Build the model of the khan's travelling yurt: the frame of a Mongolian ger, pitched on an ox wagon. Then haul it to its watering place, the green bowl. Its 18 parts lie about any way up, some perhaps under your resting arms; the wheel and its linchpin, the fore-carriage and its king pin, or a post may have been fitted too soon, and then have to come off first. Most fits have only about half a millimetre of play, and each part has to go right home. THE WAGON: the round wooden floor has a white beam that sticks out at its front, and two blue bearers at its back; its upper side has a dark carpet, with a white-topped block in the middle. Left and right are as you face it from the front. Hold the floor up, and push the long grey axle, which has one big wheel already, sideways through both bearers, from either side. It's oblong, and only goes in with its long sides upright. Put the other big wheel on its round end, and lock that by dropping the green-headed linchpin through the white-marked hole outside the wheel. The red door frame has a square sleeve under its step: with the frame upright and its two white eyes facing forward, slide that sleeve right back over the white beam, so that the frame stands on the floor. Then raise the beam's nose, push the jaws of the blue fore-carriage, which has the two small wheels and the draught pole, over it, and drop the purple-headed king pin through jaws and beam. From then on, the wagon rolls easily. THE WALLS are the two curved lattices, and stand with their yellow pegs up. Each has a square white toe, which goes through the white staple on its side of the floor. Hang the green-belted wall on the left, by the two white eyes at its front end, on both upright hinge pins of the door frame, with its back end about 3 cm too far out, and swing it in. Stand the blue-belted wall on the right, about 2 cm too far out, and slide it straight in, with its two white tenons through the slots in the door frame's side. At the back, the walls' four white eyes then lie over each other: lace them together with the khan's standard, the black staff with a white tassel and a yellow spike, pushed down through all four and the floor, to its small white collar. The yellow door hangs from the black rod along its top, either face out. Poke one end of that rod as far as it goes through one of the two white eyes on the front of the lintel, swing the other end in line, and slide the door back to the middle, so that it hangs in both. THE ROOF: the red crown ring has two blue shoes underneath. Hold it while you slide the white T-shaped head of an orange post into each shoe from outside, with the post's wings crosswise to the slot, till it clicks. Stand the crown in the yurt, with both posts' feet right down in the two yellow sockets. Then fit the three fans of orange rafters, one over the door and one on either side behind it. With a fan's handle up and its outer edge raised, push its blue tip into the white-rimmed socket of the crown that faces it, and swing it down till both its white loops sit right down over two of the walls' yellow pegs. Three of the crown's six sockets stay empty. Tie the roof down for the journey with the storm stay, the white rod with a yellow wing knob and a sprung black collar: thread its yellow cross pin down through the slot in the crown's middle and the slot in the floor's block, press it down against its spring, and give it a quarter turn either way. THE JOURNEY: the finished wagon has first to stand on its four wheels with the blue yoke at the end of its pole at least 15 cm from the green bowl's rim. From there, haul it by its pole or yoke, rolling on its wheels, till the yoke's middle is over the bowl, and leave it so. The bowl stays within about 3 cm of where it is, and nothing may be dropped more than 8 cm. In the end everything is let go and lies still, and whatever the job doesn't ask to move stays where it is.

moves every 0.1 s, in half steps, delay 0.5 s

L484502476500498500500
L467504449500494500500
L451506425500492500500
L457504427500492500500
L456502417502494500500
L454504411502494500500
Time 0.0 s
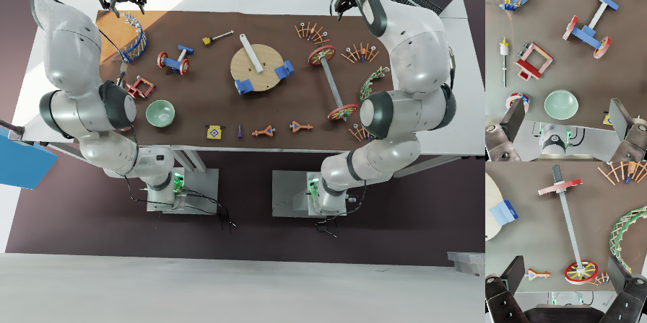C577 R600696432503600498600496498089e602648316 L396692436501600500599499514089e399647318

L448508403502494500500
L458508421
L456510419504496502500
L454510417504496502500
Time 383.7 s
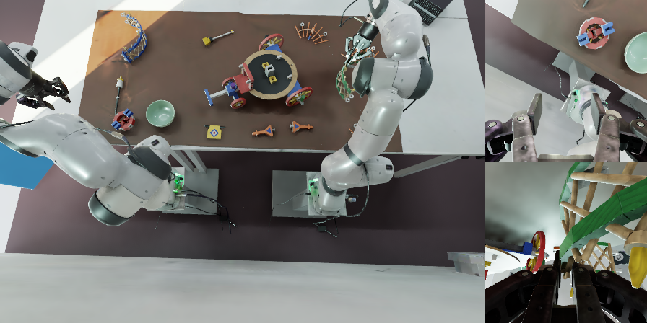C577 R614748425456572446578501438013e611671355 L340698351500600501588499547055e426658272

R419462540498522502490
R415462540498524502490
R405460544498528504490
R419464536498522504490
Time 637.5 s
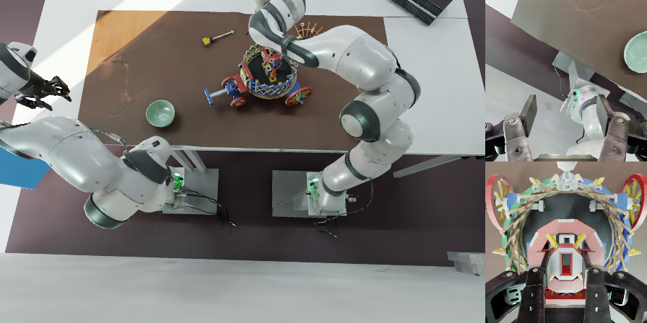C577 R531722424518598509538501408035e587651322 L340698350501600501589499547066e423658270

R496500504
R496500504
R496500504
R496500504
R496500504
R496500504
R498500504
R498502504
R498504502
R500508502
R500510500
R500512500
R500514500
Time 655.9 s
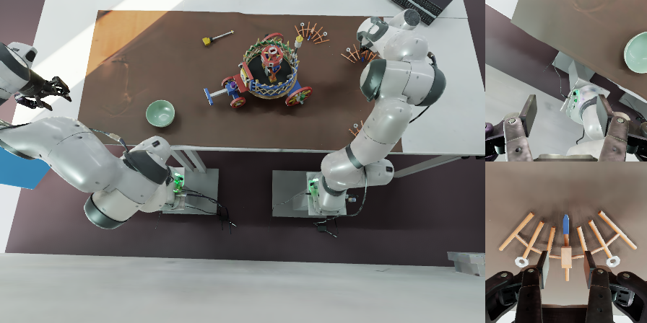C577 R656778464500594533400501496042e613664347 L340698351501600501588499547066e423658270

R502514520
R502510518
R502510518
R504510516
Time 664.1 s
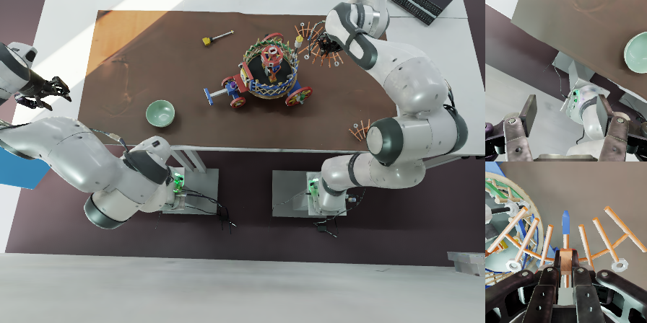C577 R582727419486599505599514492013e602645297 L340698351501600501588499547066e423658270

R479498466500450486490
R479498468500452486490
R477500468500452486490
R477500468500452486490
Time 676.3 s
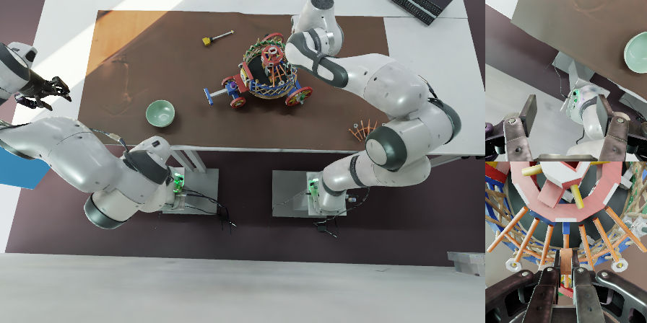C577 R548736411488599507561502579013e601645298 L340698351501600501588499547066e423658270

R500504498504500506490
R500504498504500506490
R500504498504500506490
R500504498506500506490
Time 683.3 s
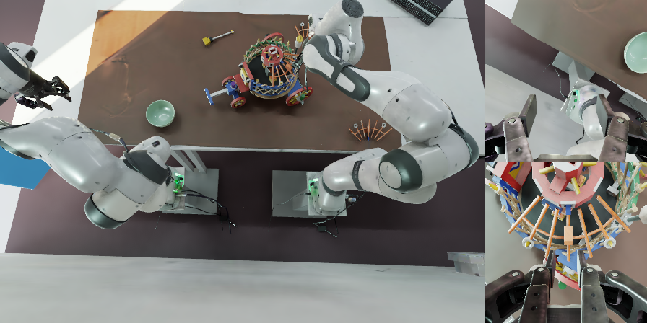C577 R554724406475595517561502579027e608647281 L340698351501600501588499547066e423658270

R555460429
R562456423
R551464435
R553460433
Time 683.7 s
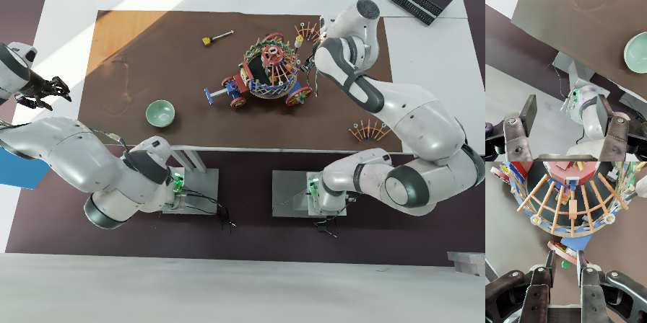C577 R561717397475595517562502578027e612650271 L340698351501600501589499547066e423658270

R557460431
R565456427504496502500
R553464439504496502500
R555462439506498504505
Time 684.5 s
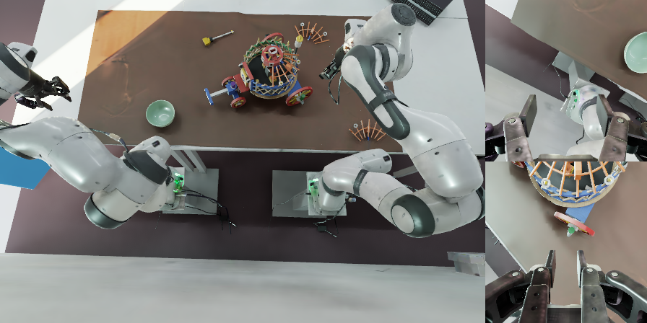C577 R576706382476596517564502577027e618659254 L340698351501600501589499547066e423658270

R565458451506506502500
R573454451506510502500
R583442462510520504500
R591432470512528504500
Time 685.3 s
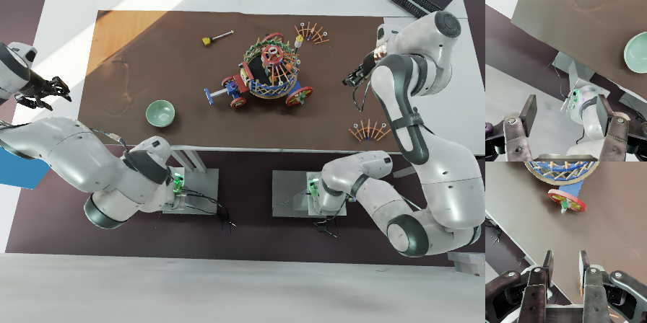C577 R593696370479595523572499570032e617669241 L340698351501600501589499547066e423658270

R505440560514550502500
R493442572512550500500
R484440582512550500505
R480440586510550500505
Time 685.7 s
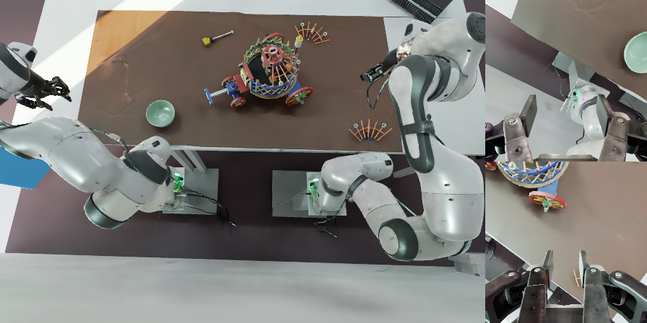C577 R605686371483592534587497549032e611671238 L340698351501600501589499547066e423658270

R478442590510552502505e429448563
R478446594512552504500
R482460600512550504500
R484474604512548504500
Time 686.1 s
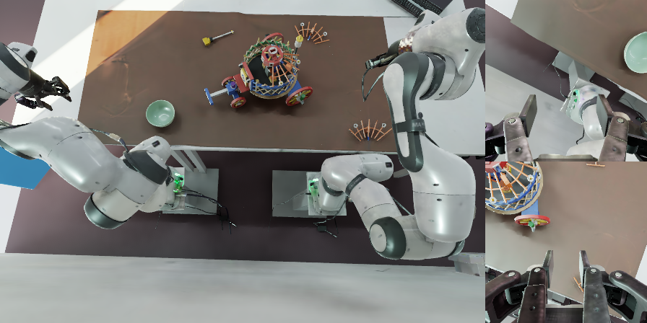C577 R603679379494589544597495524034e604668240 L340698351501600501589499547066e423658270

R488484582508534504500
R494498582508528504500
R498508584508526504500
R500512582508526502500
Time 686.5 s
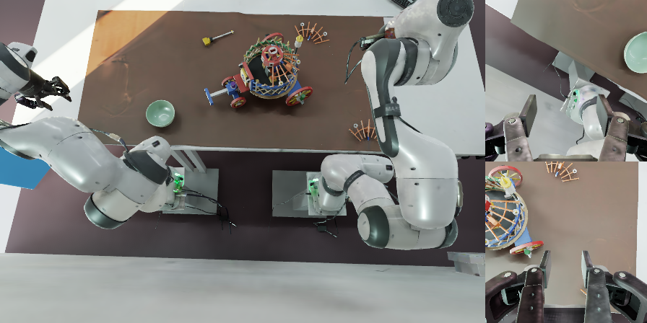C577 R600673390505587549600494500037e596662247 L340698351501600501589499547066e423658270

R502522586508524502500
R502530588506522500500
R504534590506522500500
R505522568506516500500
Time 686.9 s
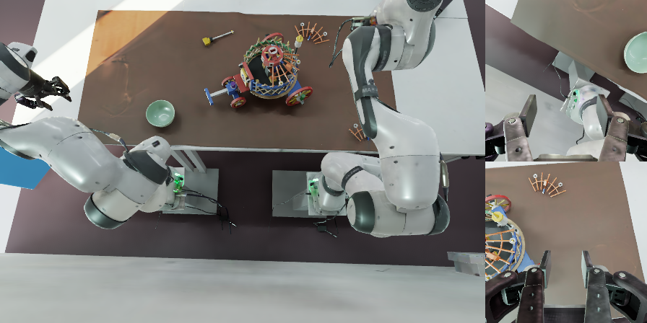C577 R598675402513585551598496482037e590658255 L340698351501600501589499547066e423658270

R503526568506512502500
R503530570506512502500
R502538576506512502500
R501530564504510500500
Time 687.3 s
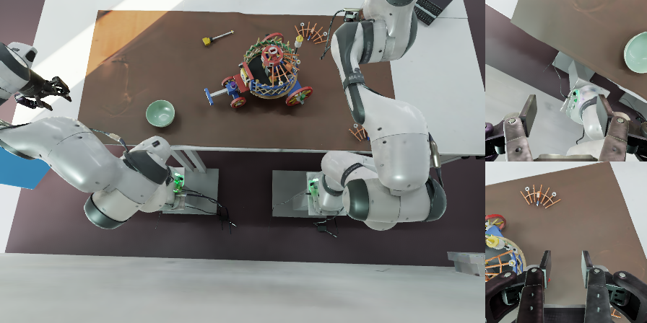C577 R598681413519584551595497469037e587654263 L340698351501600501589499547066e423658270

R501538566504508500500
R501540568504506500500
R499546574504506500500
R499536562504506502500
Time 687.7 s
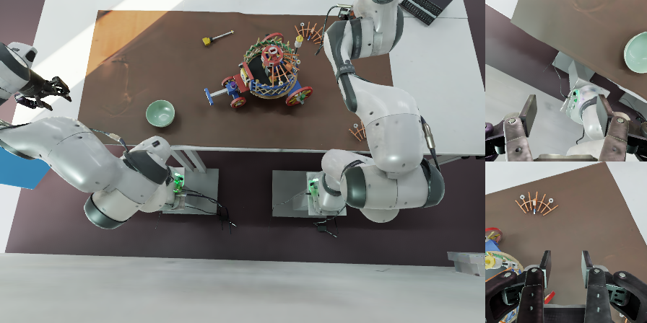C577 R598688422522583551593498463037e585651270 L340698351501600501589499547066e423658270

R499540566504506502500
R499542570504506502500
R498548576504506502500
R497536566
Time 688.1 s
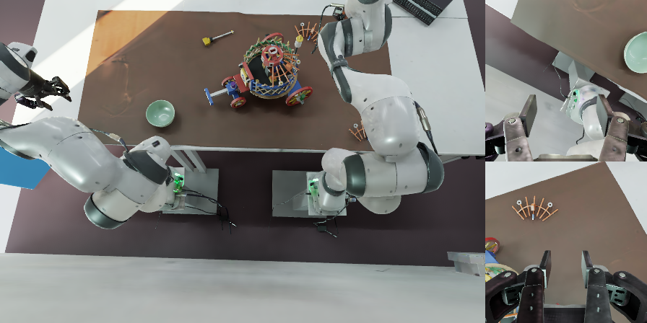C577 R597697431525583550591498458037e585649279 L340698351501600501589499547066e423658270

R497540568504504502500
R497542572
R494550578
R493538566
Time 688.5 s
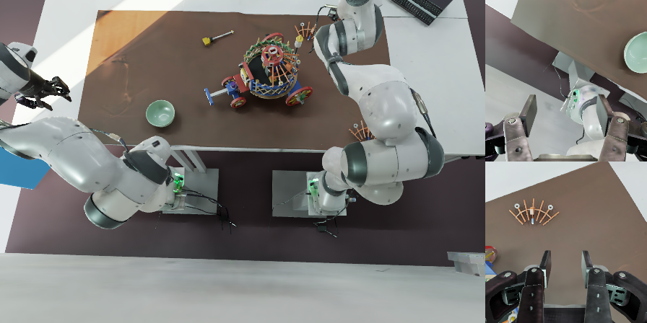C577 R597706439527582550589498455037e586648288 L340698351501600501589499547066e423658270

R493542570504502504500
R493544572
R490554578
R491542566
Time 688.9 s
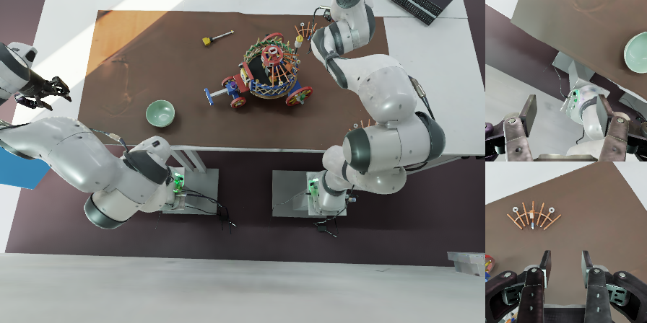C577 R596715446528582550589498454037e589647297 L340698351501600501589499547066e423658270

R489546570
R491548572
R488558578
R489546566
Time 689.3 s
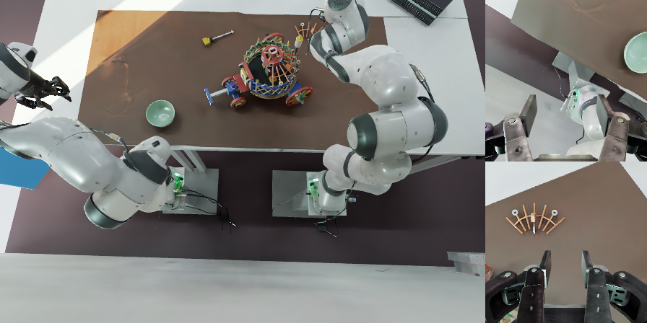C577 R595722452530581550588497453037e593647305 L340698351501600501589499547066e423658270

R489552568500500506500
R487554572
R484562576
R487552564
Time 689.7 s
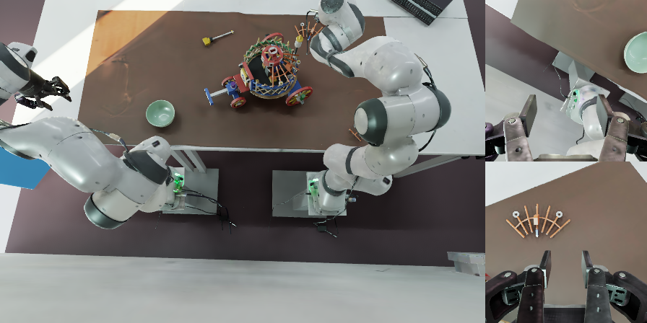C577 R594732461530581551588497453037e600648317 L340698351501600501589499547066e423658270

R491558566
R495560570
R495566574
R497552562
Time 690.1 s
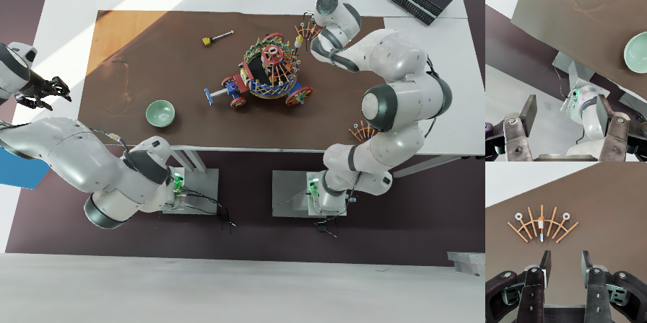C577 R592739467528581551588499453037e605651327 L340698351501600501589499547066e423658270

R497558566
R499560568
R501564572
R501556562
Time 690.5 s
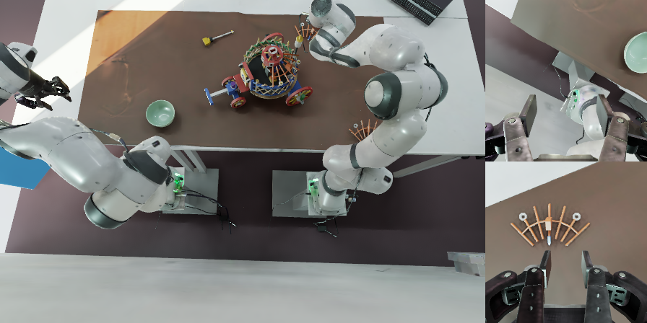C577 R590750475527582551589500453037e610658338 L340698351501600501589499547066e423658270

R505552558
R509544552
R511536548
R511530542
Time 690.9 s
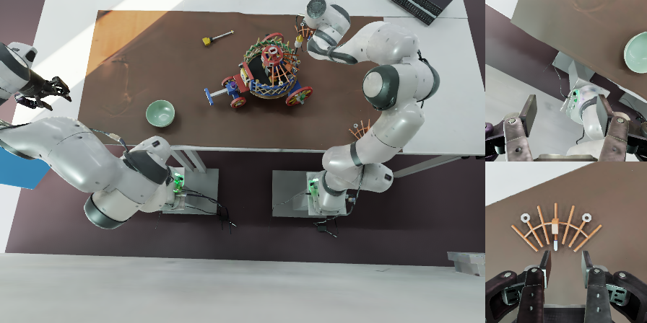C577 R589757481526582551589500454037e611663346 L340698351501600501589499547066e423658270

R511524538
R511520534
R511516532
R509516530
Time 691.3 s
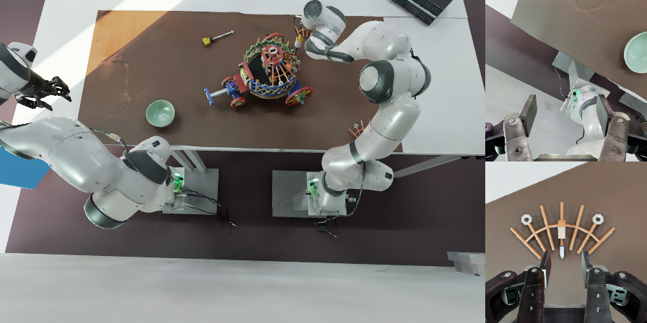C577 R588765487526582550589501454037e612669353 L340698351501600501589499547066e423658270

R509516528
R509516528
R510512524
R510508522
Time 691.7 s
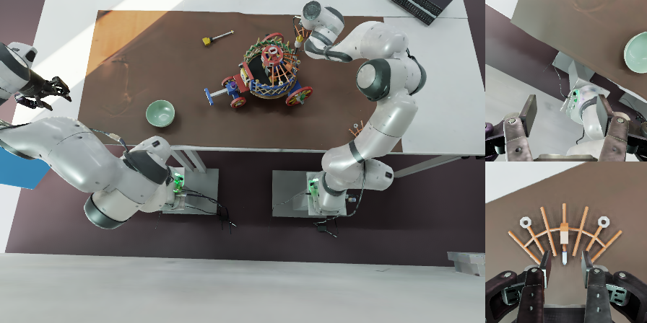C577 R589769490526582550588501453037e612673356 L340698351501600501589499547066e423658270

R510504518
R510500516
R510500516
R510500516
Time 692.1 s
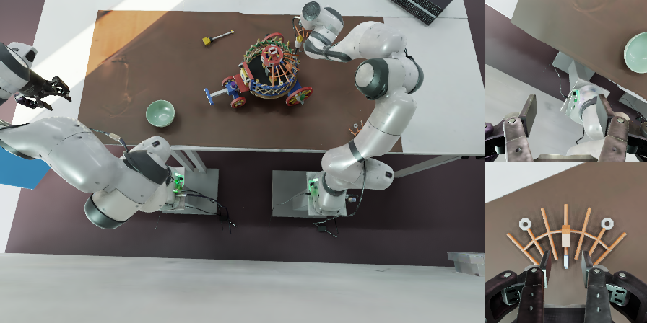C577 R589771491526582550588501453037e612674358 L340698351501600501589499547066e423658270

R508500512
R504502510
R502502504
hold
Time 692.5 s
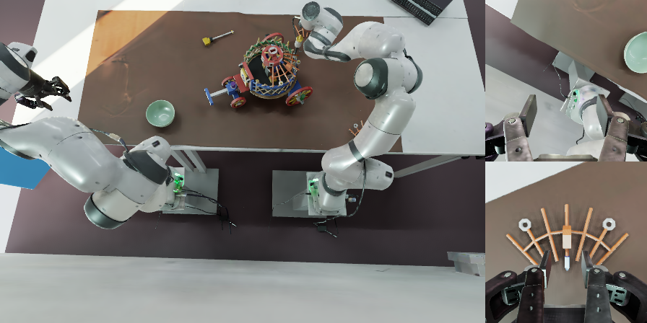C577 R589771492526582551588500453037e612675359 L340698351501600501589499547066e423658270

hold
hold
hold
hold
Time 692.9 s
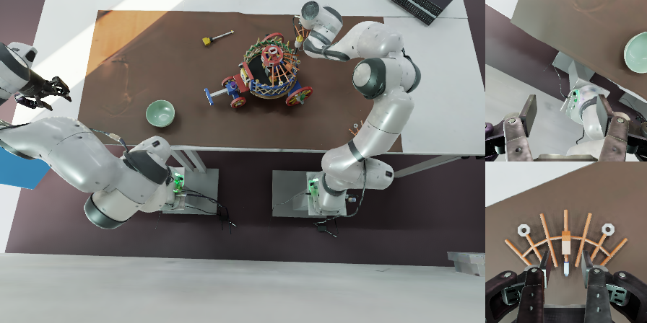C577 R590772494528582551588499453037e612676359 L340698351501600501589499547066e423658270

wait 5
R506512508
R510524514
R512534520
R510538524
R502530524
R497526526
R496522524
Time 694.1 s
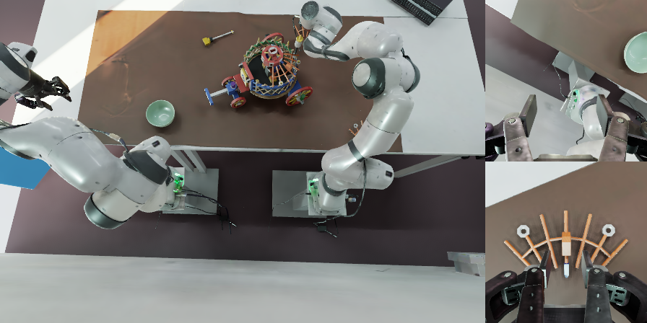C577 R591772494528582550588499452037e612677360 L340698351501600501589499547066e423658270

R496520524
R498520524
R498522524
R498522524
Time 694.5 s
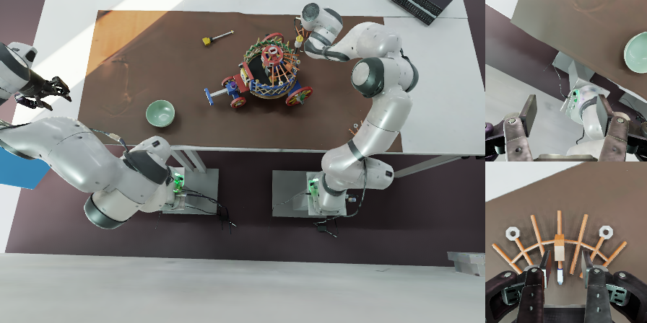C577 R593777495529582550588498452037e612679362 L340698351501600501589499547066e423658270

R496518520504496502500
R494512518504496504500
R492508516504496504500
R492504514
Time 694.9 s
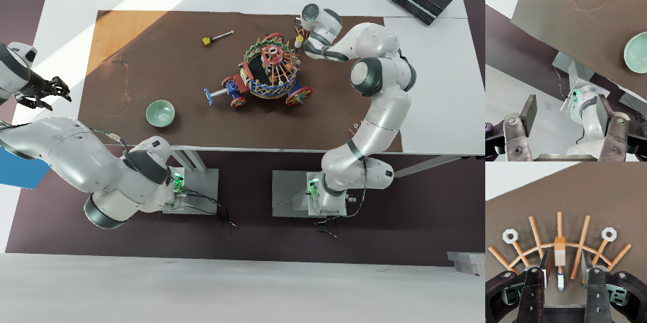C577 R594779497529582549587498451037e612682363 L340698351501600501589499547066e423658270

R492504512
R492504512
R494506510
R496506508
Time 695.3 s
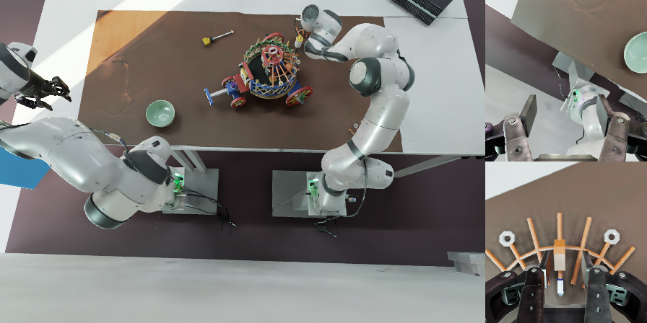C577 R594780498529582550588498452037e612683364 L340698351501600501589499547066e423658270

R498504506
hold
hold
hold
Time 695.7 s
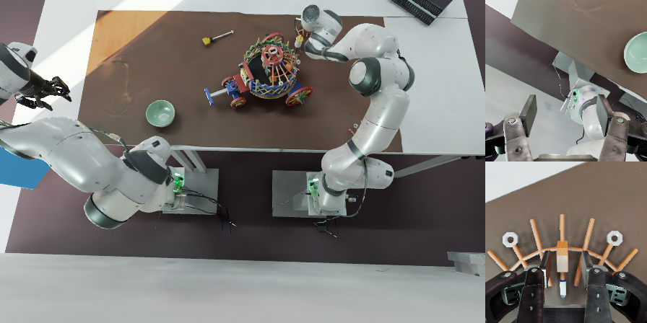C577 R593780499528581551588500453037e612683364 L340698351501600501589499547066e423658270

hold
hold
hold
hold
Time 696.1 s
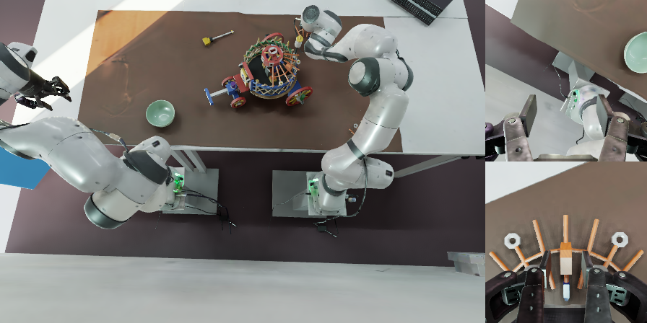C577 R593781500527581551588501453037e612684365 L340698351501600501588499547066e423658270

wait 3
R500498496498500498464
R500500496498500498464
R500498496498500498466
R500498496498500498481
R502500496498500498488
R502500496498500498488
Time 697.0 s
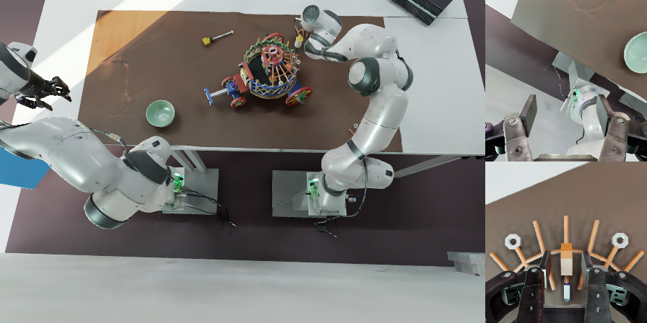C577 R593781500527581552588501453035e612684365 L340698351501600501588499547066e423658270

R502500496498500498488
hold
hold
hold
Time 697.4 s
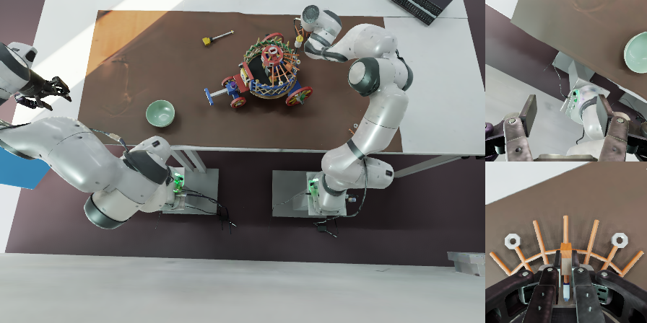C577 R593781500527581551588500453013e612684365 L340698351501600501588499547066e423658270

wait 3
R504456486498498502490
R506414476
R503380450494494504490
R500362424490492506490
R482366400486488508490
R466378387484484508490
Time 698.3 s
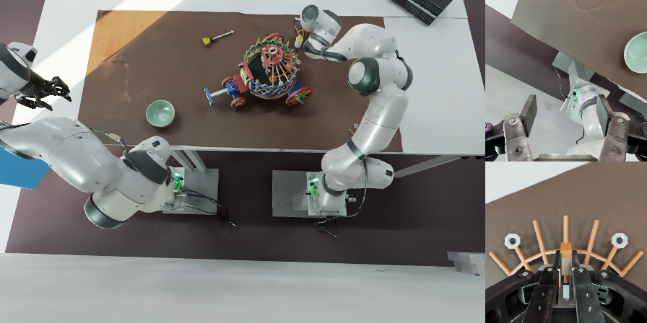C577 R593779500528581551589499454013e612682363 L340698351501600501588499547066e423658270

R440390387482482508490
R424400394482482508490
R408404404482482508490
R400406416484482508490
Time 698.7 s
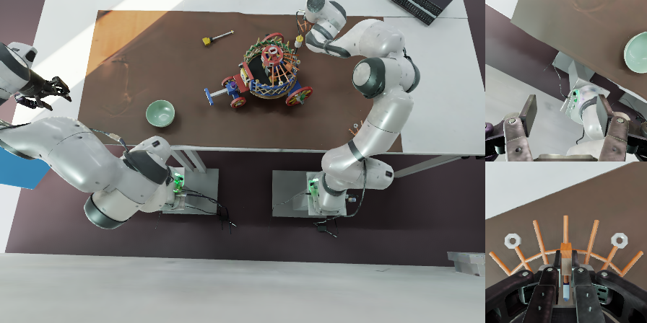C577 R593762495525583549590499457013e612674357 L340698351501600501588499547066e423658270

R394412424484480508490
R391416430484480510490
R399432444486484508490
R407442458488486508490
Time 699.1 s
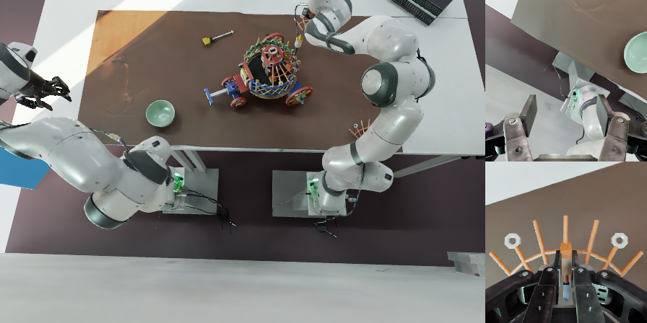C577 R582746482518588543594498466013e610663346 L340698351501600501588499547066e423658270

R411454468490488510490
R436470483494492510490
R432480487494494510490
R426486489494494508490
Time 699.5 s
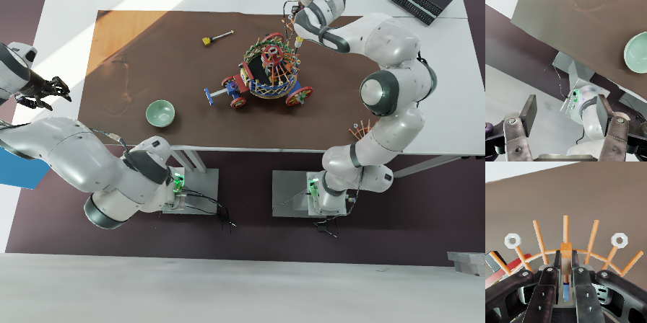C577 R564732469512593536597497477013e605657339 L340698351501600501588499547066e423658270

R416488486492492510490
R422492492494494510490
R430498495494496512490
R442504497496498512490
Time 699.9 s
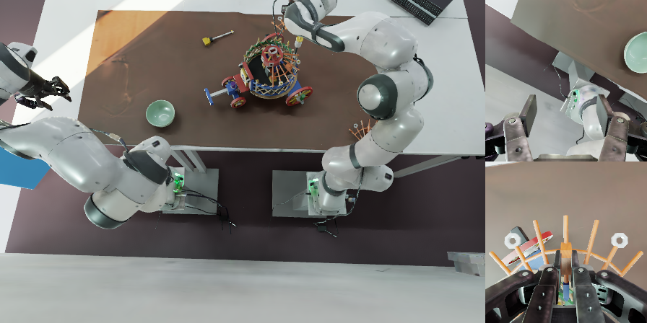C577 R554729465509594533598497481013e602657338 L340698351501600501588499547066e423658270

R450508497496500512490
R456508497496502512490
R460506499496502512490
R462504499496504510490
